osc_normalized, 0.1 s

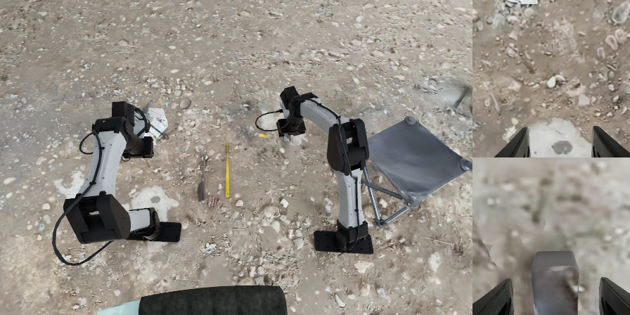R 436 -157 30, 13 4 -99, 22 -97 -1, 60. L 238 377 161, 24 2 -97, 6 -100 0, 44. Camera -180 25 936, 48 3 -88, 6 -100 0

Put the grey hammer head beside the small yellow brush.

[0.000, 0.000, 0.000, 0.000, 0.000, 0.000, -0.23, 0.000, 0.000, 0.000, 0.000, 0.000, 0.000, 0.09]
